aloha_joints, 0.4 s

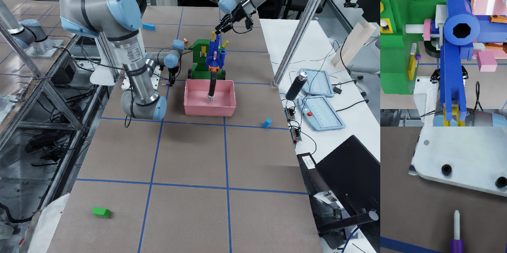R joints 15 -53 97 -96 113 -115, 215 -54 17, -23 -5 -97, -21 98 0, 49. L joints -53 -191 -31 -22 -147 -3, 515 -43 415, -71 1 -70, -1 -100 -1, 44. Camera 420 -1132 1012, -3 57 -82, 100 5 0
[-0.918, -3.330, -0.533, -0.388, -2.566, -0.047, 0.51, 0.258, -0.922, 1.686, -1.681, 1.965, -1.999, 0.55]

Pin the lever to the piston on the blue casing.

[-0.918, -3.330, -0.533, -0.388, -2.566, -0.047, 0.51, 0.258, -0.922, 1.686, -1.683, 1.964, -1.999, 0.08]
